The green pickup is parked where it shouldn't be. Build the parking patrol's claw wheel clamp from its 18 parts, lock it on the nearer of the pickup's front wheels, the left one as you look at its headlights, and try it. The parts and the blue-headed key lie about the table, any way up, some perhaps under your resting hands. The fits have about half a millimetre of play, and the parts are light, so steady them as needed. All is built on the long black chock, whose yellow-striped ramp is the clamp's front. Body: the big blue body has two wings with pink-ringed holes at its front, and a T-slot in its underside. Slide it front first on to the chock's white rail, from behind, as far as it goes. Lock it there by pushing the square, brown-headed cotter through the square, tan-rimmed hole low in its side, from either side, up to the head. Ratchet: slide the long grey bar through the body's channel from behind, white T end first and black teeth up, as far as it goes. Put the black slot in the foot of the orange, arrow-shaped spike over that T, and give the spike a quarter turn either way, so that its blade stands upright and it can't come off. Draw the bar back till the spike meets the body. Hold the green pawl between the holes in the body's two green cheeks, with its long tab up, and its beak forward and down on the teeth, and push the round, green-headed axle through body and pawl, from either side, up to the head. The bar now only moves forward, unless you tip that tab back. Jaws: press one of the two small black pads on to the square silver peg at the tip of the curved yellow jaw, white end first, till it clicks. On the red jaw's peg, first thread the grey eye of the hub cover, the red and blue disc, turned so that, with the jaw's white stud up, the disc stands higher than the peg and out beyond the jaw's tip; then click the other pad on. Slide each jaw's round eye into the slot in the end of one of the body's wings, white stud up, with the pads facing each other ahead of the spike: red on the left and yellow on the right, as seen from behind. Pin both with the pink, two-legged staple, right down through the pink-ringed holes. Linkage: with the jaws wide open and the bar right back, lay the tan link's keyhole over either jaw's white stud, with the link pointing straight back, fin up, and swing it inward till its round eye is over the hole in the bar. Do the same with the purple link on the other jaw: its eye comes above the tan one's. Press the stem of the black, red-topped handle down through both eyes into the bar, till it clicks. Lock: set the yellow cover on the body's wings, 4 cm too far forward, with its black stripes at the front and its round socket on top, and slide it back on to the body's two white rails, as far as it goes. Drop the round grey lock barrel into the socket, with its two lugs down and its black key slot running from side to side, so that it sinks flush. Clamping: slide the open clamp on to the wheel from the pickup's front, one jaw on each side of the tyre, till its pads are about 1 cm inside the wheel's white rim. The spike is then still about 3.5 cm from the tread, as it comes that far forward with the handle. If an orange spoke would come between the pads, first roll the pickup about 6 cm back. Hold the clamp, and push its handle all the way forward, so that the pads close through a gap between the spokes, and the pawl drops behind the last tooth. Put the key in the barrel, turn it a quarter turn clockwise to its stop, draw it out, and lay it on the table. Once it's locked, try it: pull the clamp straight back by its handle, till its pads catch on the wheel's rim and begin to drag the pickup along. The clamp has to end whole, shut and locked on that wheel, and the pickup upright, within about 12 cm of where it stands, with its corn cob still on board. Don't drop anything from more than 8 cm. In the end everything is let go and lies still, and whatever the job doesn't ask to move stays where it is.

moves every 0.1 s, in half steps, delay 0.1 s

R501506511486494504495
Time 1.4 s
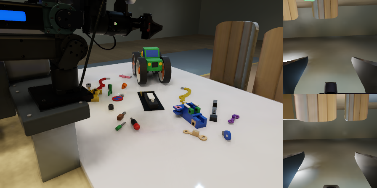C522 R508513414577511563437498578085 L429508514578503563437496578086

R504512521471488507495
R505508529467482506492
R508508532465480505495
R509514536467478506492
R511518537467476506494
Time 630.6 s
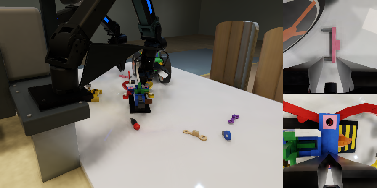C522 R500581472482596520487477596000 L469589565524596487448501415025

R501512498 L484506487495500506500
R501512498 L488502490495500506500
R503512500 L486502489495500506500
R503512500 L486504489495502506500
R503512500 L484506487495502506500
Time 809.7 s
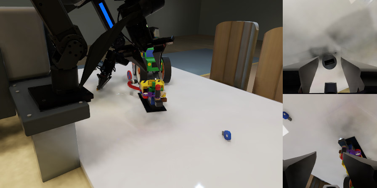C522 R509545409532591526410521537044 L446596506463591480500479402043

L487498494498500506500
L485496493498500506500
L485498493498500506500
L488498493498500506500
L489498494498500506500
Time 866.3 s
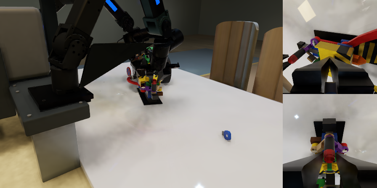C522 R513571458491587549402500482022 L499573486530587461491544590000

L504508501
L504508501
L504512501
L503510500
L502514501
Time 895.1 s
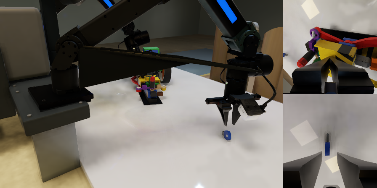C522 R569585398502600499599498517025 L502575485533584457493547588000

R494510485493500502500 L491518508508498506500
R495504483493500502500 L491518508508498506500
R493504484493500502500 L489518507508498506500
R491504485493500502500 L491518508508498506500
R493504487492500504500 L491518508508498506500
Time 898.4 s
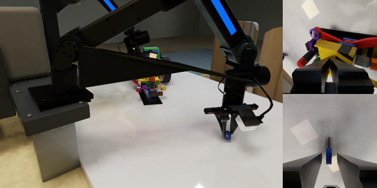C522 R569593397501600498599499517025 L502575485533584457493547588000

R499508489 L491518508508498506500
R500502490 L489518507508498506500
R499502489494500501475 L491518508508498506500
R499502489494500501475 L491518508508498506500
R496502489494500501489 L491518508508498506500
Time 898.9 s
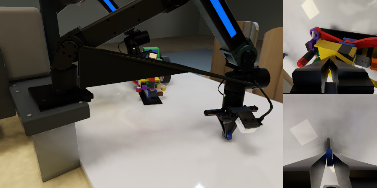C522 R569595397502600498599499516010 L502575485533584457493547588000

R496502489496500502492 L489518507508498506500
R496502489496500502492 L491518508508498506500
R496502489496500502492 L491518508508498506500
R496502489 L491518508508498506500
R496502489 L491518508508498506500
R496502489 L491518508508498506500
R496502489 L489518507508498506500
R498502490 L489518507508498506500
R496502492 L491518508508498506500
R497502497 L491518508508498506500
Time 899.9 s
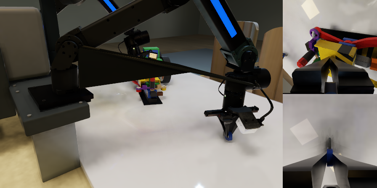C522 R569595396502600497599499516008 L502575485533584457493547588000

L489518507508498506500
L489518507508498506500
L491518508508498506500
L491518508508498506500
L489518507508498506500
L491518508508498506500
R497474503 L488496511505500504500
R497448507502498501492 L486474514503500503500
R493444538508488499492 L476456514495498503514
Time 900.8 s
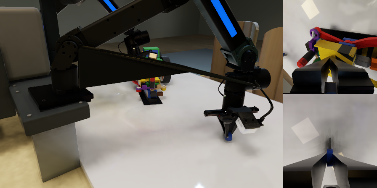C522 R568593395500600495599501516008 L501575486532585458493547588000

R491456565514480496492 L474440510486498501508
R483472579517476498492 L479438504482498501500
R481474580518476499492 L474442494477498502507
R484472577520476498492 L468444492473496504508
R482472576520476498492 L465442492472496506505
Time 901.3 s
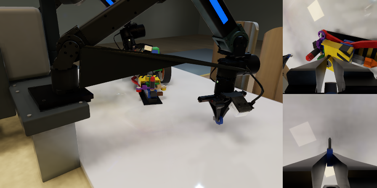C522 R563586408499600503595500531008 L494565488530581451488555583013

R477472576520476498492 L468440492473496504510
R476470578521476496492 L469438490472494503510
R475470575520476498492 L471438492472494503506
R474468574520476498492 L472438493472492503500
R469468573521474499492 L471436492472492503500
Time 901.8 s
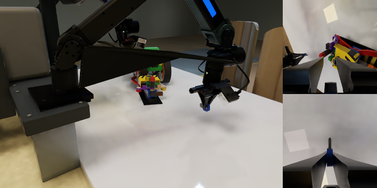C522 R556582424496599515588496548008 L487554488530572437480569570024

R468468572521476499492 L473434491473492501500
R466468570521476499492 L483446483476494501500
R463466571521476496492 L489460476479494501500
R463466568521476496492 L494466472480494499500
R462466567521476499492 L503480471487496497500
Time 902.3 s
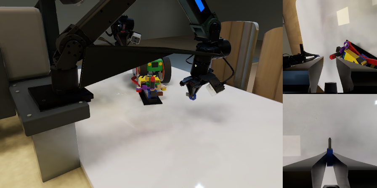C522 R546577438491596526577490563009 L481545485532562428474579556024

R457466566521474499492 L513494472493498497500
R457464563521476499492 L517502473
R454462563523476500492 L513496484
R454462560523474500492 L506492492
R453464558521476499492 L504490498
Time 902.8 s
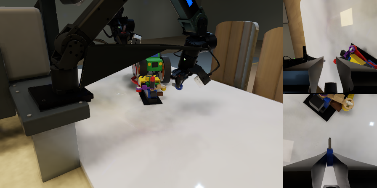C522 R535572450483592534564484575009 L483546480532560426474580554024

R449462557521476499492 L503488497
R445460556523476500492 L503488497
R449460554523476500492 L504488498
R446460551524476502492 L504488498
R443460549524474502492 L504488498
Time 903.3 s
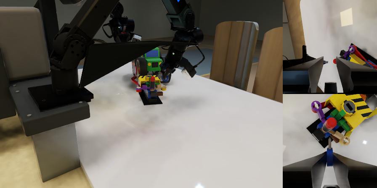C522 R522566461474587541550475583009 L483546480532560426473580553025

R444458547524476502492 L504488498
R441458545524476502492 L504488498
R438456542524474502492 L503490500
R442458540524476502492 L501492498
R443458536524478502492 L501494498
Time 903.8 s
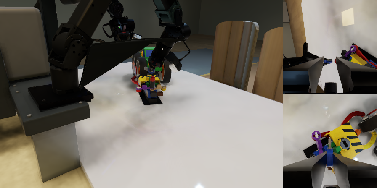C522 R507560468464581546534466587009 L483545480533558426474581552025

R448460533523480503492 L501494498
R453462529522482502492 L501494498
R461466525519484502492 L500494500
R475470521514488501492 L501496498
R479472516514490501492 L501496498
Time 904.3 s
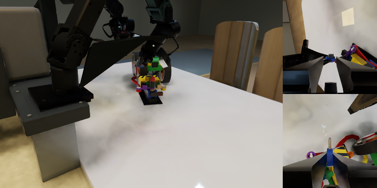C522 R496555473456576548523458588009 L483545480533558426474581552025

R482472516514492501492 L501494498
R480474515514492501492 L501494498
R480476515513494503492 L500494500
R483476515513494503492 L501496498
R485474516513494500492 L501494498
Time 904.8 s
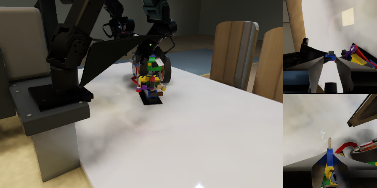C522 R492554474453573549519455587009 L483545480533558426474581552025

R485474516513492500492 L501494498
R490476515513494500492 L500496500
R496480512512496502492 L500496500
R498480512509498502492 L501494498
R498482512509498502492 L501494498
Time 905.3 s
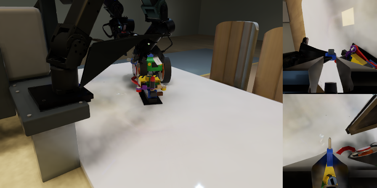C522 R490552474451572549517453587009 L483545480533558426474581552025

R498482512509500502492 L501496498
R498482512510500500492 L501496498
R498482509509500502492 L501494498
R498482512509498502492 L500494500
R498482512509498502492 L500494500
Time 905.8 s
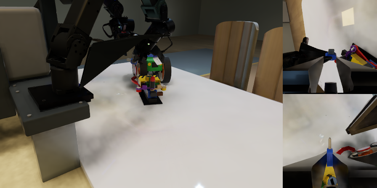C522 R490553474451572549517453586009 L483545480533558426474581552025

R498480512509500502492 L501496498
R500482510507500501492 L501496498
R500482510507498501492 L501494498
R498484509507498501492 L501494498
R498484512509500502492 L501496498
R498484512509500502492 L501496498
R498484509507498501492 L500494500
R498484512507498501492 L500494500
R498484512507500501492 L501496498
R498484512509500502492 L501496498
R498484509507498501492 L501496498
R498484509507498501492 L498496499
R500484510507500501492 L498496499
R500484510509500502492 L500494497
R500484510507500501492 L501494498
R500484510507498501492 L500496500
R500484510507498501492 L501496498
R500484510507500501492 L501496498
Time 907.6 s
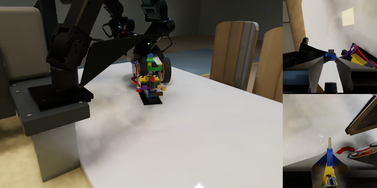C522 R490552475451572549517453586009 L483545480533558426474581552025

R500484510509500502492 L501496498
R498486509507500501492 L501496498
R498486509507498501492 L501496498
R500484510509498502492 L501496498
R500484510507500501492 L500496500
